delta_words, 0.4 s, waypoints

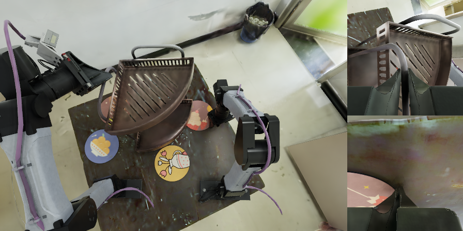R 190 824 223, 11 98 -17, 40 -20 -90, 0. L -193 443 269, 52 41 75, 68 -73 -6, 10. Camera 838, 0 95 32, 100 0 0

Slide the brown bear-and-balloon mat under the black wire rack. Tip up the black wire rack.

R left 5 down 1 away 9 tipaway 1 cw 1 L down 9 near 3 tipnear 1 cw 1 tipleft 1 close 10
